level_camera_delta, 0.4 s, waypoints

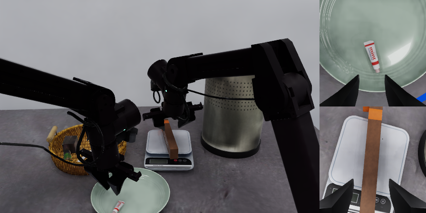R 35 423 763, -3 88 48, 97 -8 21, 45. L -113 468 542, 6 99 10, 82 1 -57, 31. Camera 545, 0 42 91, 100 0 0

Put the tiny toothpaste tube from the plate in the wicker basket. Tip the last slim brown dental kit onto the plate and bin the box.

R498518504499507509501 L500514497500501501501
